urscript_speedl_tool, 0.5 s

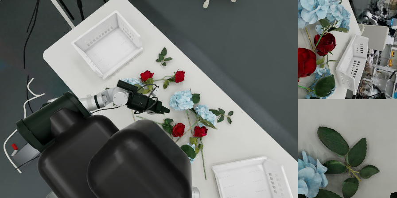R 134 940 -250, 0 100 0, -82 0 -58, 84. L 76 837 90, 89 36 -27, 37 -93 -2, 51. Camera 1056, 0 98 18, 100 0 0

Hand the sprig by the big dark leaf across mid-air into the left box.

speedl(in_tool([0.019, -0.002, 0.045, 0.00, 0.00, -0.06]), a=5) # right
rq_move(7) # right
speedl(in_tool([0.000, 0.000, 0.000, 0.00, 0.00, 0.00]), a=5) # left
rq_move(107) # left
